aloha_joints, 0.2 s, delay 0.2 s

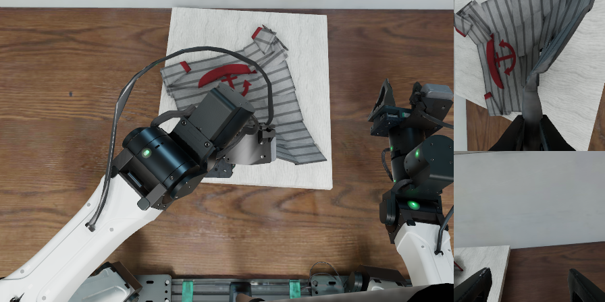R joints -7 59 27 28 -4 5, 363 -287 283, 100 -7 -5, -7 -99 -8, 55. L joints -45 79 87 -65 -11 49, 261 41 298, 52 -24 -82, -85 -7 -52, 12. Camera 23 38 904, 33 -1 -95, 0 -100 1
[-0.791, 1.381, 1.517, -1.136, -0.187, 0.861, 0.13, -0.121, 1.025, 0.471, 0.496, -0.064, 0.080, 0.60]

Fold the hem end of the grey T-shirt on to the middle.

[-0.927, 1.299, 1.617, -1.196, -0.468, 0.930, 0.00, -0.107, 0.923, 0.469, 0.450, -0.149, -0.085, 0.61]
